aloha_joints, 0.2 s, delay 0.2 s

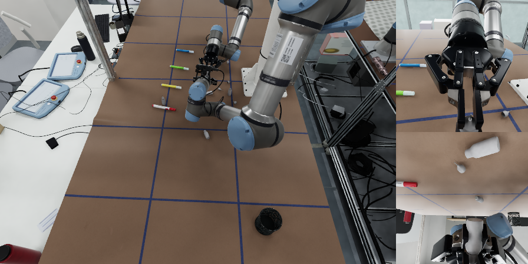R joints 19 -48 67 10 96 189, 363 122 173, 18 95 -25, -98 18 -2, 15. L joints -35 -115 -74 -194 -131 -9, 363 125 138, -17 -86 -48, -98 19 0, 21. Camera 383 1114 1006, 2 -57 -82, -100 -3 0
[-0.604, -2.008, -1.284, -3.379, -2.286, -0.161, 0.23, 0.327, -0.832, 1.163, 0.173, 1.676, 3.293, 0.17]

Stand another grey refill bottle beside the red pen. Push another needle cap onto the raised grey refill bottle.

[-0.604, -2.008, -1.284, -3.379, -2.286, -0.161, 0.00, 0.327, -0.842, 1.183, 0.165, 1.674, 3.292, 0.45]
